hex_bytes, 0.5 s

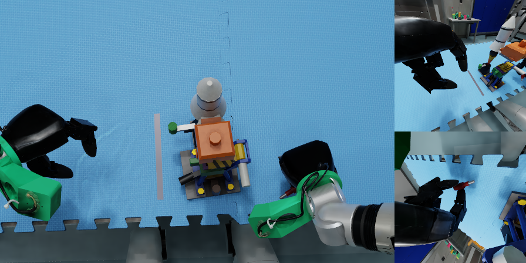R 191 988 198, 22 97 -10, -50 20 84, 13, tips -2 73 132, -2 94 130, -43 38 56. L -188 850 208, 33 93 -14, -73 16 -67, 35, tips 10 -65 134, 8 -104 135, -37 -38 67. Camera 1040, 0 96 29, 100 0 0

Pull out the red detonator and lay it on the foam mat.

7FA83F8C37D67C17D3FFF8008008008008008008008008008008008008008008009BB800800800800800800800800800
